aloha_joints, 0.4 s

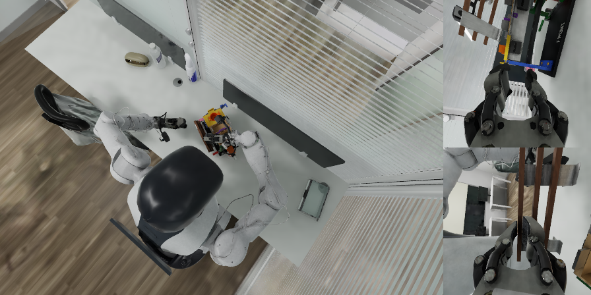R joints -13 -76 -1 -68 46 -22 63, 309 150 244, -54 79 -31, 46 -3 -89, 8. L joints 61 -24 -5 -66 73 57 73, 316 331 128, 55 -83 6, -13 -15 -98, 24. Camera 139 -96 1312, 17 13 -98, 63 -77 1
[1.063, -0.413, -0.095, -1.155, 1.271, 0.990, 1.278, 0.20, -0.222, -1.335, -0.015, -1.194, 0.798, -0.389, 1.106, 0.06]

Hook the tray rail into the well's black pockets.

[1.063, -0.413, -0.095, -1.155, 1.271, 0.990, 1.278, 0.20, -0.163, -1.520, -0.059, -0.961, 0.814, -0.287, 1.231, 0.00]
